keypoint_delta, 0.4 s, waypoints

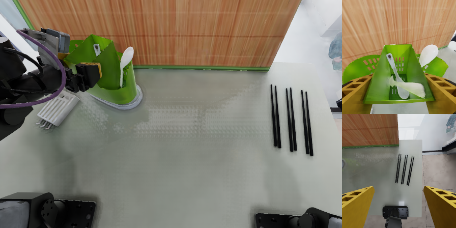R 359 231 195, 0 89 45, 100 3 -6, 93. L -243 350 329, 43 37 82, 89 -4 -44, 77. Camera 543, -2 90 43, 100 3 0

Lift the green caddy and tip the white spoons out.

R500500500 L501474501465484525539476489
